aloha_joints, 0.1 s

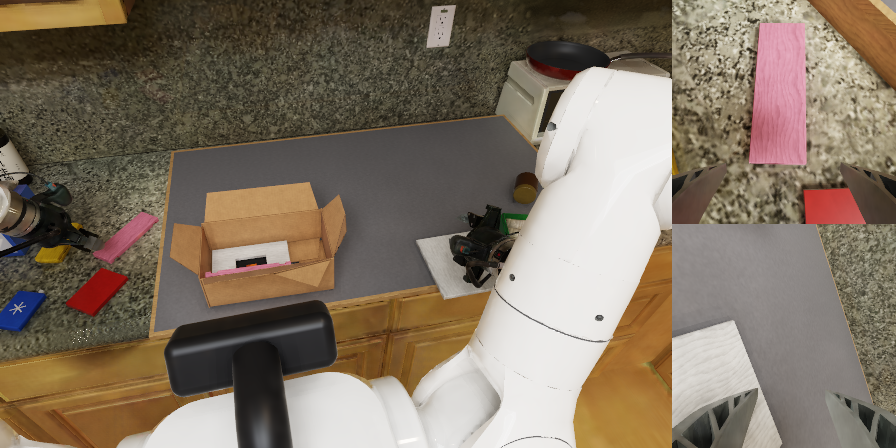R joints 67 -69 -137 -131 50 -35 -50, 428 -389 129, 89 10 -44, 45 -33 83, 45. L joints -31 -47 64 -56 -91 27 -46, 601 364 75, 41 -28 -87, -58 -82 0, 71. Camera -118 -31 735, 71 -14 -69, -19 -98 0
[-0.540, -0.813, 1.123, -0.982, -1.595, 0.466, -0.811, 0.84, 1.178, -1.207, -2.394, -2.291, 0.870, -0.605, -0.878, 0.53]

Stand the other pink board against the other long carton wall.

[-0.537, -0.816, 1.119, -0.974, -1.598, 0.468, -0.815, 0.84, 1.181, -1.123, -2.503, -2.325, 0.594, -0.489, -1.091, 0.51]
